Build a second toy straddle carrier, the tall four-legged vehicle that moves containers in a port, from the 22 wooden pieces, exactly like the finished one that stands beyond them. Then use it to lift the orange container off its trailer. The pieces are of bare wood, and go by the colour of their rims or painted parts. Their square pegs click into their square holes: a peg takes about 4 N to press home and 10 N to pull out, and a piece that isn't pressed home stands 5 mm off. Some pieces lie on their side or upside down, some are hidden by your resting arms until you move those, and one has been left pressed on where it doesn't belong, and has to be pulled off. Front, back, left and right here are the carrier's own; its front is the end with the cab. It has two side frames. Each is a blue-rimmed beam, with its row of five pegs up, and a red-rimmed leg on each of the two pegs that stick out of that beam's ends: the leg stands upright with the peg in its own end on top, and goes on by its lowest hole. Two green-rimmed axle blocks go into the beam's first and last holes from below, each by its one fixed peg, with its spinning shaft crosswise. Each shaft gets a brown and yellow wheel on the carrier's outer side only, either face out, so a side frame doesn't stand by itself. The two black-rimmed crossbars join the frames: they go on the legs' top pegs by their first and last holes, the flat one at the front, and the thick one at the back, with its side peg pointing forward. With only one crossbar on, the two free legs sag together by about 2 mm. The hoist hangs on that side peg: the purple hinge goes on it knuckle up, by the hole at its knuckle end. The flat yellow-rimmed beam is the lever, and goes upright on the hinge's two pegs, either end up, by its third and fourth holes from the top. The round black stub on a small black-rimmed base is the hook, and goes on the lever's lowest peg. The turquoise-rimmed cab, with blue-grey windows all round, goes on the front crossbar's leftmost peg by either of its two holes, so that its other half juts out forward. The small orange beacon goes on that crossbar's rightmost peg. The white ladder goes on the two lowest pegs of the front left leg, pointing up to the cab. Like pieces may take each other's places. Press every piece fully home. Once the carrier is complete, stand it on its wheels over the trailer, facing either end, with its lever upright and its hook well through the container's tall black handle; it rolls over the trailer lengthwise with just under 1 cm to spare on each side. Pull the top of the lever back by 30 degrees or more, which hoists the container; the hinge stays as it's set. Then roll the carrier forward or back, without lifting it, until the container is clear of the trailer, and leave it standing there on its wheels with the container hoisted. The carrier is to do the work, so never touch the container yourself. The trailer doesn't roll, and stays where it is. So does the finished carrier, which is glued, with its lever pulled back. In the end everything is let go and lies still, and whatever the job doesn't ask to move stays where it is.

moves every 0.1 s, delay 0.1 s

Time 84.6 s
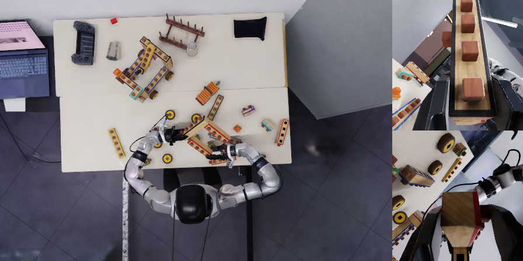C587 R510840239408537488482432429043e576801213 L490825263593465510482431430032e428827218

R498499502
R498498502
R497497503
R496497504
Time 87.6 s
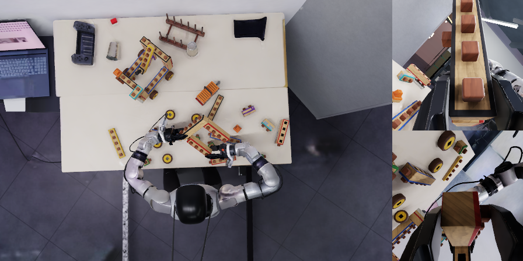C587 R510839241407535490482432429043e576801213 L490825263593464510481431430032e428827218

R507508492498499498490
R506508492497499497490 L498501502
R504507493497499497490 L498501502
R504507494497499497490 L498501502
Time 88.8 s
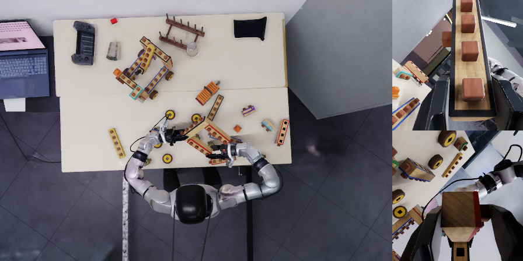C587 R510839240407535491482433428043e576800212 L490825262593465509481430431032e428827218

R502504496 L499499502
R502504496 L499498502
R501503497 L499498502
R501503498 L499497501
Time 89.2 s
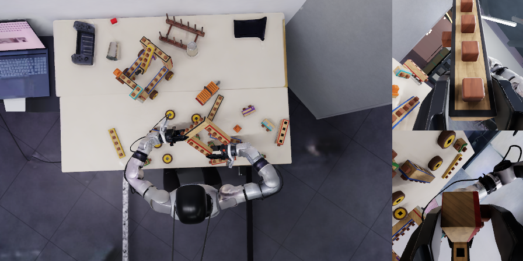C587 R511840240407536490481432430043e576800212 L490826263593466510482430431032e428827218

L499497500
R499498505503502501490 L501496496
R499498505 L501497496
R499498504 L502498497
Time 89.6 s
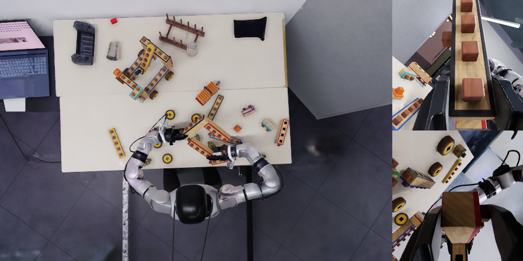C587 R511841239408537489481431430043e576800212 L489825263593465511483431430032e427827218

R500498502 L501499498
hold
hold
hold
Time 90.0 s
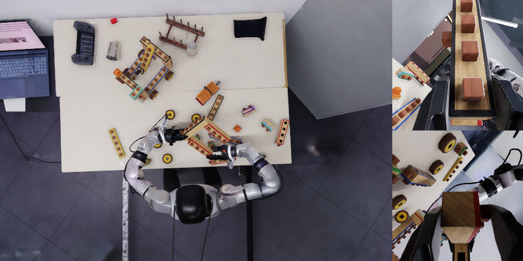C587 R511840239407536490481432429043e576800212 L490825263593465510482431430032e427827218

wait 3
R499500501500499500490
R499499502500498500490
R499499503
R499500502
R498500501
R498500501
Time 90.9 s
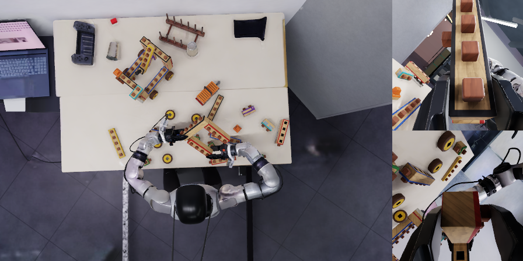C587 R510840240408536488482432429043e576801213 L490825263593465510482431430032e427827218

R497500502
R497500502
R497499502
R497498502
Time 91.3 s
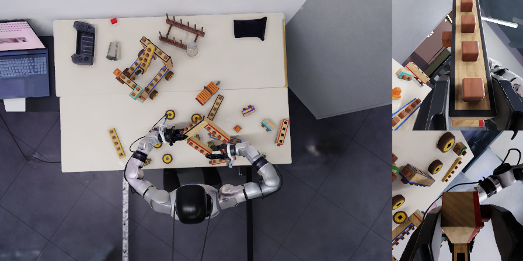C587 R510840240408537488482431429043e576801213 L489825263593465511482431430032e427827218

R496498503
R495498504
R495498504
R496498503 L502500498
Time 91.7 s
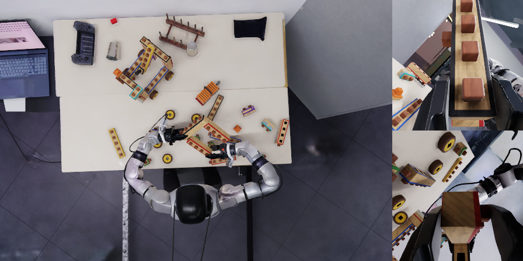C587 R510840240408537488482431430043e575801214 L489825264593465512483431430032e427827218

R496498503 L502500498
R497497503 L502500498
R497497503 L502500498
R497497503 L502500498
R497497503 L502500498
R497497503 L502500498
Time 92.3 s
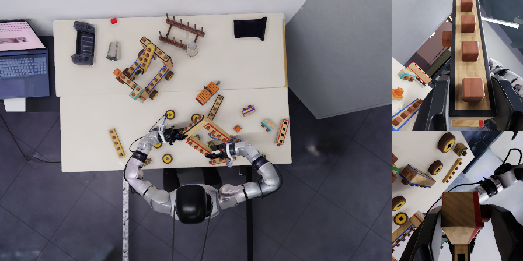C587 R510840240408537487482431430043e575801213 L489825264593465512483431430032e427827218

R497497503 L502500498
R497497503 L502500498
R497498503 L502500498
R497498503 L502500498
R497497503 L502500498
R500498500 L502501498
R502500498 L502501498
R505501498 L502501498
R506502497 L501501498
R504502498
R503502499 L499502501
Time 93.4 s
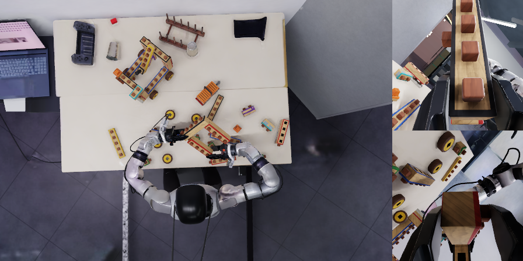C587 R511840240407536489482432429043e576801213 L490825263593464510481431430032e428827218

R501502499 L498502502
R500502500 L498502502
L498501502
R500501500 L499501502
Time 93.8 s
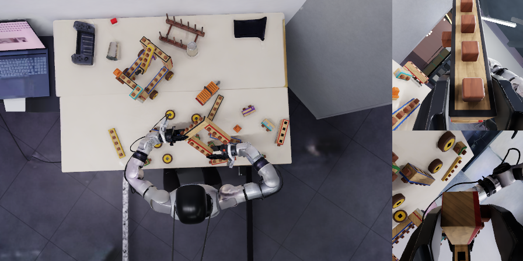C587 R511840240407536489482432429043e576801212 L490825263593465510481431430032e428827218

hold
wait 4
R500502497500501501490
R500503495500503502490
R500502495
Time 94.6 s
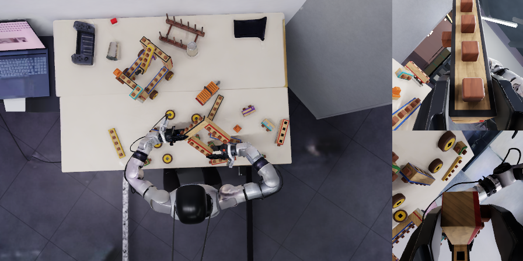C587 R511840239407535489482432429043e576801212 L490825263593465510482431430032e428827218

R500500498
hold
hold
hold
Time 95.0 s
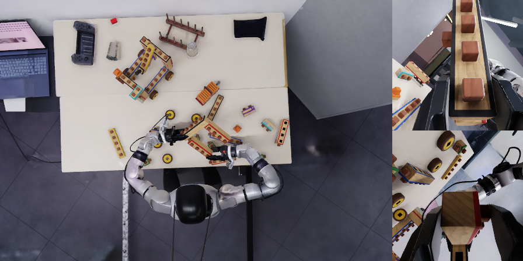C587 R511840239407535491482432429043e576800211 L490825263593465510482431430032e428827218

R501501500
R500501501
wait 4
R501499501
R502498501
R501498501
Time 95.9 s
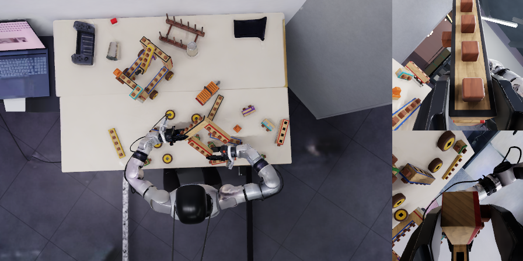C587 R511841239407535491481431430043e576800211 L490825263593465510482431430032e428827218

R501498501
R500497502
R499497502
R498497502
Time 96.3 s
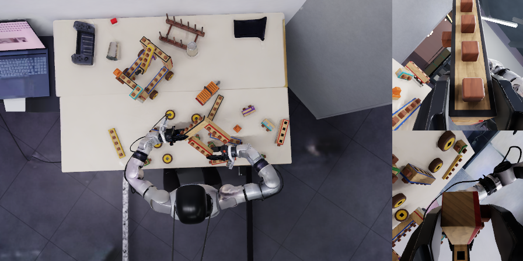C587 R511840239407535491481431430043e576800212 L490825263593465510482431430032e428827218

R497498502
R497498502
R498497502
R498497502
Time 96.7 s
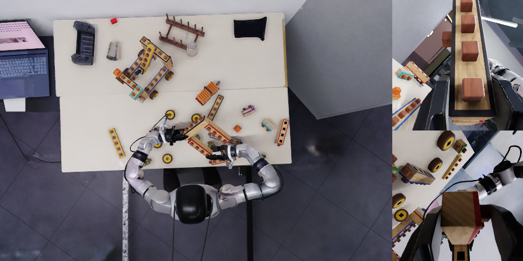C587 R510840239407535491481431430043e576801212 L490825263593465510482431430032e428827218

R497497503
R497497503
R496496504
R497497503
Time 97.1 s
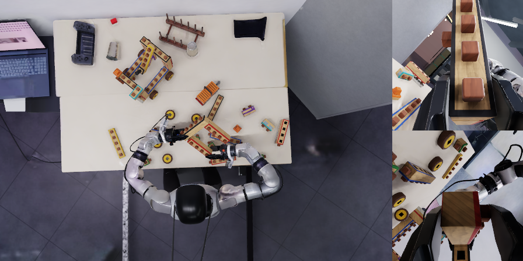C587 R510840240407535491481431430043e576801212 L490825263593465510482431430032e428827218

R498498502
R499498501
R499498501
R499498501
R499498501
R499498501
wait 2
